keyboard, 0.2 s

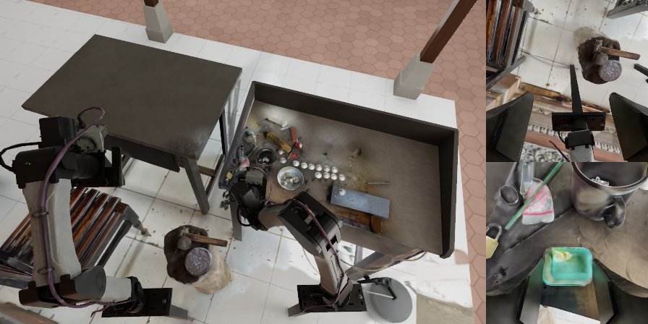R 40 962 496, 11 36 93, 99 -1 -11, 52. L -377 670 351, 1 88 48, 100 -1 1, 87. Camera 987, 0 85 52, 100 0 0

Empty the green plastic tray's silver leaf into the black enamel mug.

R> d1 f9 s1 x41
